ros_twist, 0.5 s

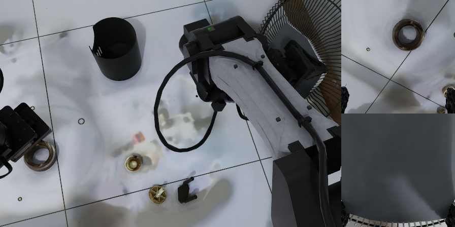R 323 -265 179, 2 -88 -47, 27 -45 85, 92. L 299 218 151, 8 1 -100, 58 -81 4, 93. Camera 72 3 787, 37 -7 -93, -18 -98 0

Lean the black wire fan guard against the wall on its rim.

right_twist: {linear: {x: 0.001, y: -0.003, z: -0.016}, angular: {x: 0.00, y: 0.00, z: 0.00}}
right_gripper: {position: 0.078}
left_twist: {linear: {x: 0.000, y: 0.000, z: 0.000}, angular: {x: 0.00, y: 0.00, z: 0.00}}
left_gripper: {position: 0.094}
